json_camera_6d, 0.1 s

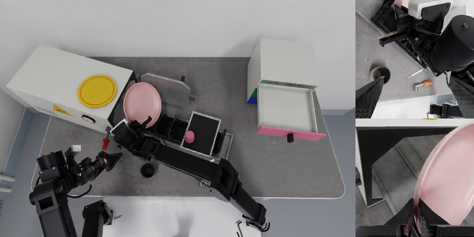R -190 20 880, -33 -46 83, 75 -66 -7, 4. L -217 137 712, 60 -25 76, 65 -40 -65, 87. Camera 982, 0 -42 -91
{"right": {"position": [-0.190, 0.020, 0.880], "rotation": [-0.577, -0.595, -0.560, 0.749, -0.659, -0.070], "gripper": 0.004}, "left": {"position": [-0.217, 0.137, 0.712], "rotation": [-0.467, -0.881, 0.082, 0.648, -0.403, -0.646], "gripper": 0.087}}

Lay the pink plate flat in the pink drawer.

{"right": {"position": [-0.190, 0.019, 0.877], "rotation": [-0.583, -0.589, -0.559, 0.743, -0.666, -0.073], "gripper": 0.000}, "left": {"position": [-0.217, 0.137, 0.712], "rotation": [-0.466, -0.881, 0.081, 0.648, -0.402, -0.646], "gripper": 0.088}}
